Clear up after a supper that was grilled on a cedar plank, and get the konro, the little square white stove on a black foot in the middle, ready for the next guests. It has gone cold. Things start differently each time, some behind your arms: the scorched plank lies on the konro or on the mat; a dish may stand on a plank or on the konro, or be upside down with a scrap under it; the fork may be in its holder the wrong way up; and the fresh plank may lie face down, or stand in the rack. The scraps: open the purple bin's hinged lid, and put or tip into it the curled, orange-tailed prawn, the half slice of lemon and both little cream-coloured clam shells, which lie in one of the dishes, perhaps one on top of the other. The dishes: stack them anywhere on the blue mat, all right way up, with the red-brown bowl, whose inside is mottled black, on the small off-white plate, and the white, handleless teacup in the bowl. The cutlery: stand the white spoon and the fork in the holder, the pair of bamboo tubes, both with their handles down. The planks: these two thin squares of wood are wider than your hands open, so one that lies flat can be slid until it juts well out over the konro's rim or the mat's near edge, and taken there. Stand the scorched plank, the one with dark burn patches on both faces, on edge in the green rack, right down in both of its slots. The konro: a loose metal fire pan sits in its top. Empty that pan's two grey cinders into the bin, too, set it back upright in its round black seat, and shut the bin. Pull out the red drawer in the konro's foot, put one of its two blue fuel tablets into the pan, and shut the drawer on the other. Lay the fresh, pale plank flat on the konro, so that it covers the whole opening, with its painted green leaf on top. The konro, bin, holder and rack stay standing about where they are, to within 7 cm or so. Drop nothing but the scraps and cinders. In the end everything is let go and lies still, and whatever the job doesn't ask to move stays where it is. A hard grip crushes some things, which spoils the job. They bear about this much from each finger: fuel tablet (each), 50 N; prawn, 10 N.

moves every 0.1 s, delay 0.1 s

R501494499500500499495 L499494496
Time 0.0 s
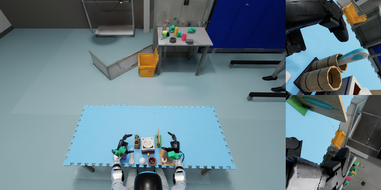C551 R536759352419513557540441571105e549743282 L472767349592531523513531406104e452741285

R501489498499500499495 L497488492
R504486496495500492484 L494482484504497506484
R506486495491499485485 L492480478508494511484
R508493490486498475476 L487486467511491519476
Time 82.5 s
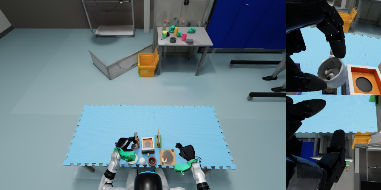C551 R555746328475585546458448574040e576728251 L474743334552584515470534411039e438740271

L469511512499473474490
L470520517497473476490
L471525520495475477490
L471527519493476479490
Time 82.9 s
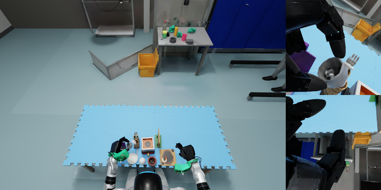C551 R555746328475585546458448574040e576728251 L464750339567566533512533407039e443745264

L474519513495482482490
L479510507497487485490
L486503502504494483490
L492500500510498479490
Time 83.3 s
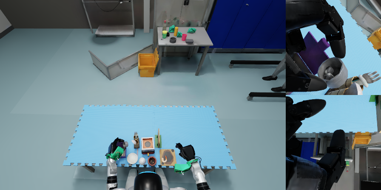C551 R555746328475585546458448574040e576728251 L457756342573554542535523409039e448748264

L494500498513500476490
L494500498514501476490
L494500497515501476490
L495500497515501476490
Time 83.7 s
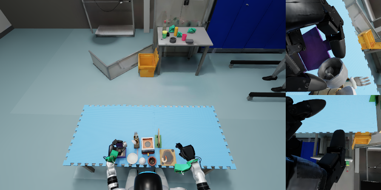C551 R555746328475585546458448574040e576728251 L455758342584524548543524413039e451749265

L495499497516500475490
L494498497515500476490
L494498497512500480490
L494499497510500485490
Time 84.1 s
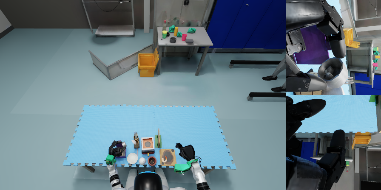C551 R555746328475585546458448574040e576728251 L454758341586491549550524417039e454749270

L497499497506500492490
L498499498503499497490
L500497499
L500497500
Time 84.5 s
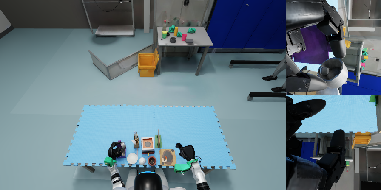C551 R555746328475585546458448574040e576728251 L453758341585483550552524418039e455748273

L500497500
L500498500
L501498500
hold
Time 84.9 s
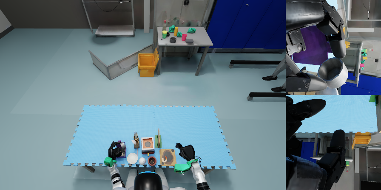C551 R555746328475585546458448574040e576728251 L453757341585482550553525419039e455748273

hold
hold
hold
hold
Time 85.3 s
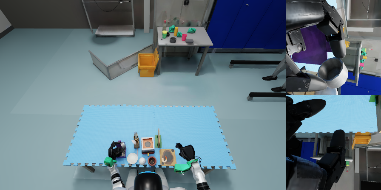C551 R555746328475585546458448574040e576728251 L453757341585482550553525419039e454748272

hold
L499500499497499503490
L498500499495498506490
L503498501490499517490
L507497504486499526490
L508495505486500527490
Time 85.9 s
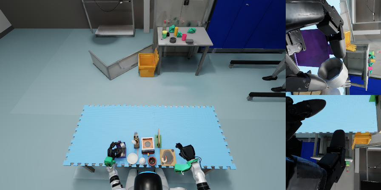C551 R555746328475585546458448574040e576728251 L453757340585502552550525417039e453749267

L507494505488500523490
L511495502493503514490
L516496500497507508490
L524486494499515508490
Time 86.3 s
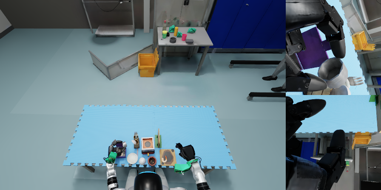C551 R555746328475585546458448574040e576728251 L457755341585524547541526413039e449748263

L530476489499522510490
L535467489498525515490
L536466492496525517490
L537469499496522522490
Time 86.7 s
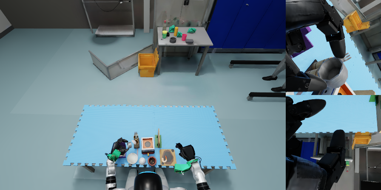C551 R555746328475585546458448574040e576728251 L469745338590539520509529405039e445745267

L537475504496520525490
L536487510497516529490
L535497513498514531490
L532509516500511533490
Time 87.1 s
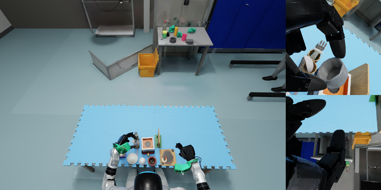C551 R555746328475585546458448574040e576728251 L484737340574568497474525407039e441738280

L529518518502509534490
L524527519505508534490
L522532518508508534490
L519537517511508533490
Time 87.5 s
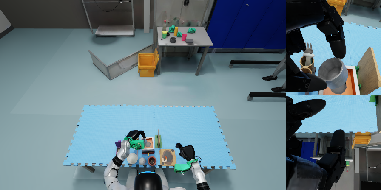C551 R555746328475585546458448574040e576728251 L495746344539592492451513414039e446731293

L517539516513508531490
L511539515514507528490
L507536514514507525490
L502524512512505518490
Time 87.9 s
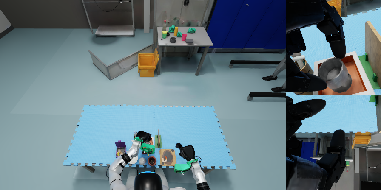C551 R555746328475585546458448574040e576728251 L501762346504600501437504423039e453730297

L500514511510503513490
L498502510507500506490
L499495510505499502490
L499491510504498499490
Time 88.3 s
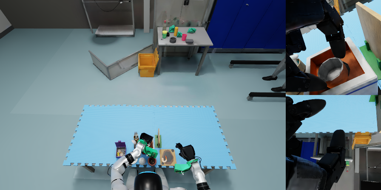C551 R555746328475585546458448574040e576728251 L501768346493600506432500426039e456730298

L499490510504498499490
L499490510504498499490
L499490509503497499490
L499492508503498499490
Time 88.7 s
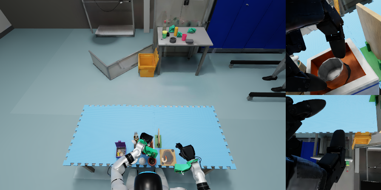C551 R555746328475585546458448574040e576728251 L501767348493599508433501426039e456730298

L500494505
L500497502
hold
hold
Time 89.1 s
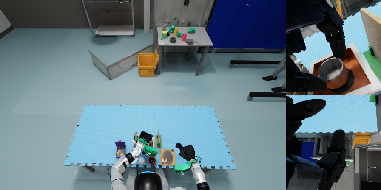C551 R555746328475585546458448574040e576728251 L501765349493599510433503425039e456730298

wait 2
L501503500499500500490
L502508500497500499490
L501510500497500499490
L501510499496500499490
L501507498
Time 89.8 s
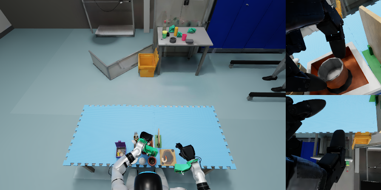C551 R555746328475585546458448574040e576728251 L502767349494599508434502425039e457730298

L500505498
L500502499
L500502499
L500502499
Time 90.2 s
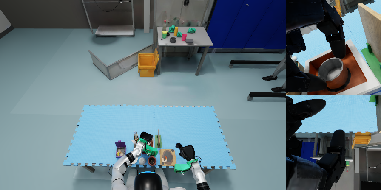C551 R555746328475585546458448574040e576728251 L502768349494600507434501425039e458730298

hold
hold
hold
hold
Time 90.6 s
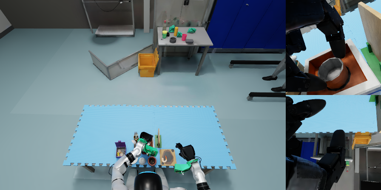C551 R555746328475585546458448574040e576728251 L502768349494600506434501425039e458730298

L500502500
L500503500
L500503499500500500517
L499502499500499500517
L499502499500500501513
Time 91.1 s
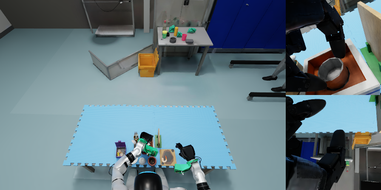C551 R555746328475585546458448574040e576728251 L502769349495600506434501425041e458730298

L500502499500500501509
L500502499500500500507
L499501499500500500506
L499501500500500500506
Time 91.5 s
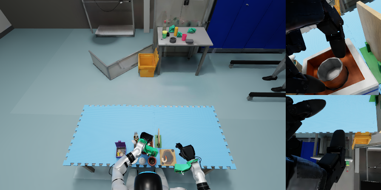C551 R555746328475585546458448574040e576728251 L502769349495600506434501425043e458731298

L500500500500500500506
L500491499500500500505
L501482499500500500505
L502474496500499498510
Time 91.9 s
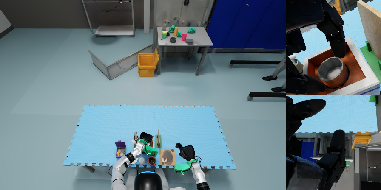C551 R555746328475585546458448574040e576728251 L502767348494600505433500425044e457730298

L502469495499497496510
L504474484498497494522
L508480474498498493521
L516489462501505496531
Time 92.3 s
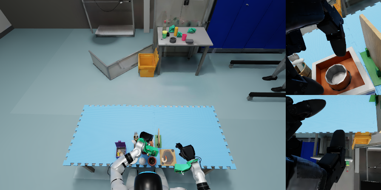C551 R555746328475585546458448574040e576728251 L503759342500600502435501424055e455730298

L521494456505511500526
L520508455508517506530
L517518458510519510524
L511529464511519512518
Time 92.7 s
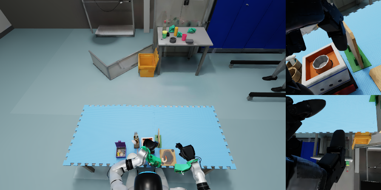C551 R555746328475585546458448574040e576728251 L510761327496600509423503436081e453733295

L507535469512518512511
L503536477509514509508
L500534484507510506506
L498528492504506503505
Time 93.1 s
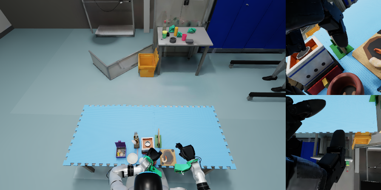C551 R555746328475585546458448574040e576728251 L511773319488597521413500451088e453737292

L498523496502503502505
L500514498
L500507498
L501503497
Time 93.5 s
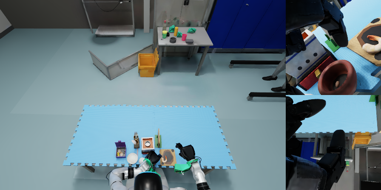C551 R555746328475585546458448574040e576728251 L510778318487596523412499452089e453739290

L501502497
L500502497
L500502498
L500501498
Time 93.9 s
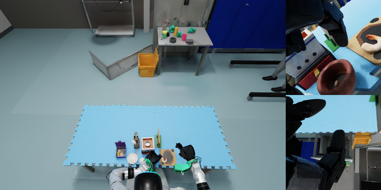C551 R555746328475585546458448574040e576728251 L510779318487596523412499453089e453739289

hold
hold
hold
hold
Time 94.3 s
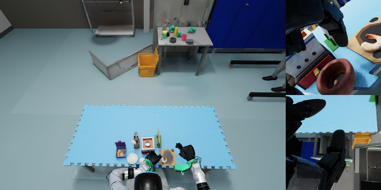C551 R555746328475585546458448574040e576728251 L510779318487596523412499453089e453739289

L500506501
L500511502
L499516503
L498517503
L498515502
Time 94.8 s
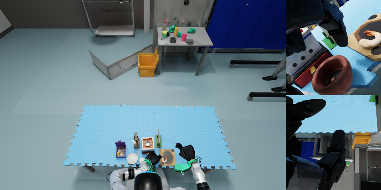C551 R555746328475585546458448574040e576728251 L510783318487596524412500453089e454740288

L499512502
L500507501
L500504501
L499502500499500500460
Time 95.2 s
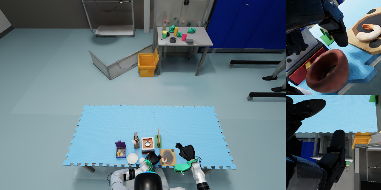C551 R555746328475585546458448574040e576728251 L510786319487596524412499453089e455741288

L499501499499500500460
L500501500499499499460
L500501500499499499460
L500501500499499500460
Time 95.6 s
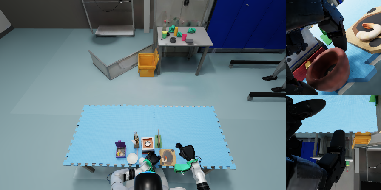C551 R555746328475585546458448574040e576728251 L510786319487596524412499453068e455741288

L500500500499500500460
hold
hold
hold
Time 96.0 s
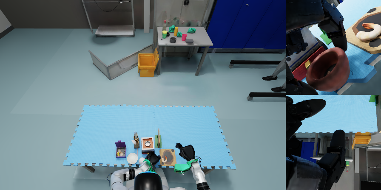C551 R555746328475585546458448574040e576728251 L510786319487597523412499453068e454740288

hold
L498489500
L497477500
L486457502500499498490
L476443505500498496490
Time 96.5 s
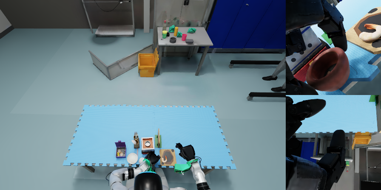C551 R555746328475585546458448574040e576728251 L508782318486597521412497453068e451738288

L459444507500497496490
L452451506498498495490
L444477508500501496490
L442498510502503497490
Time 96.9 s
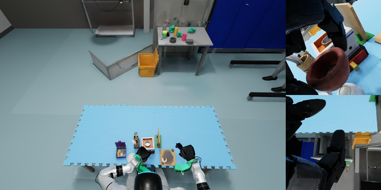C551 R555746328475585546458448574040e576728251 L488765322486597519414497449068e435728286

L452523509502504498490
L462536510503503499490
L477535508503502499490
L483529506
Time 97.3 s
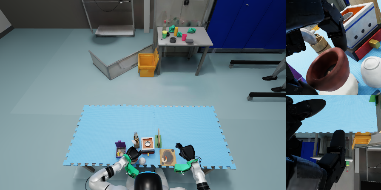C551 R555746328475585546458448574040e576728251 L474776324489597521412500453068e428723280

L492516503
L494507503
L495501502
L496500502
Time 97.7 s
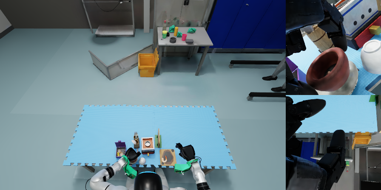C551 R555746328475585546458448574040e576728251 L473780324489597521412500453068e429725279

L496500502
L496500502
L496500502
L497500501
hold
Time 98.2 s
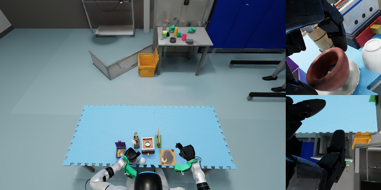C551 R555746328475585546458448574040e576728251 L472780324488597522412500453068e429725279

hold
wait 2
L500506502501499501490
L500513503502499501490
L499515502503500501490
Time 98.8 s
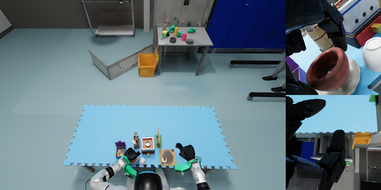C551 R555746328475585546458448574040e576728251 L472781325488596524412501452068e429726279

L499514500
L500509500
L501505499
L500502498
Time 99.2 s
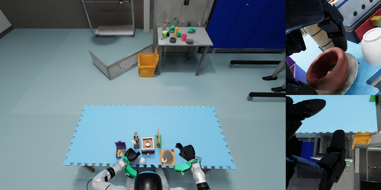C551 R555746328475585546458448574040e576728251 L471784326487596525412501452068e430728279

L502501498
L502501498
L502501498
L501501498
L501501499
hold
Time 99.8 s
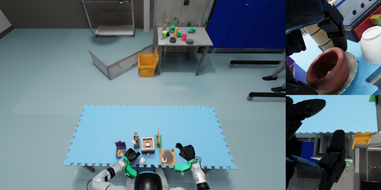C551 R555746328475585546458448574040e576728251 L471785325487596525412500453068e430728279

hold
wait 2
L500500500500500500524
L500500500500500500524
L500500500500500500520
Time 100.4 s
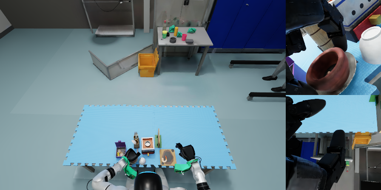C551 R555746328475585546458448574040e576728251 L472785325487596525412501453073e430728279

L500500500500500500513
L500500500500500500509
L500500500500500500507
L500500500500500500506
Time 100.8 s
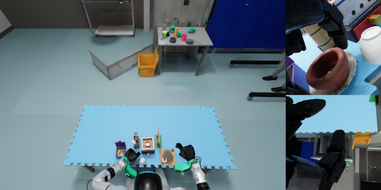C551 R555746328475585546458448574040e576728251 L472785325487596525412501453080e430728279

L500500500500500500506
L500500500500500500505
R498495499500499500505 L501491497500500500505
R495490499500499500505 L503482495500500500505
R486491497501492497509 L503471493500499499505
R478495496501485493509 L502466494499497498505
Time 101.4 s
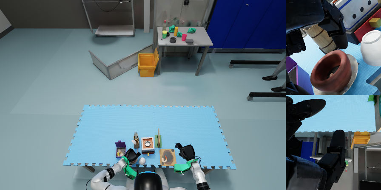C551 R553744328475585545456448573041e577727252 L472780324486596525412500453081e428725278

R467504494501477489513 L491468496495490494505
R459511492501471486512 L482473498491484490505
R456518491501469485514 L474481502488480489505
R457523490501469485512 L473485504488480489500
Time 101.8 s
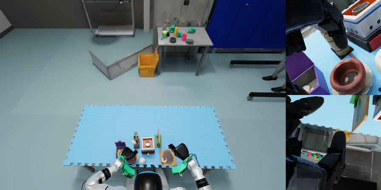C551 R540745327474588540428455553049e577726258 L465771323490598515421501439082e424719275

R457526490500470485514 L478489503491485491500
R457527489500470485512 L482490502494490494500
R457529489500470484514 L491493502497495496500
R458531488499470484512 L496496502499497498500
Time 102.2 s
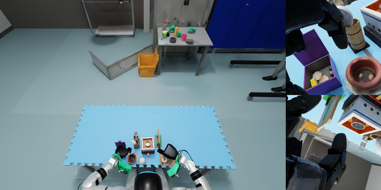C551 R526751325475590534409466524056e575728268 L459768323496600505429501429082e422715273

R459532488499470484514 L498498502
R459532488499470484511 L498499501
R459534489500471483511 L498499501
R460535489500471483509 L498499501
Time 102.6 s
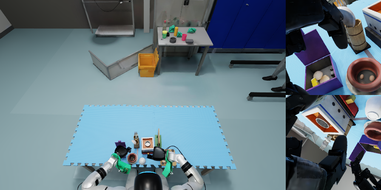C551 R508761322480594527403484484065e566731283 L459768323497600505430501429082e422715273

R465535491500474485508 L499499501
R469533493500477487506
R476529495500484490506
R482525497501490493505
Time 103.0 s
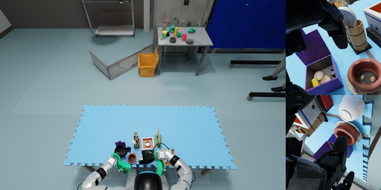C551 R495772319487596523410498457069e554733293 L459767324497600505431501428082e422715273

R488522500501495496505
R489520503501498498505
R493512504
R496505503
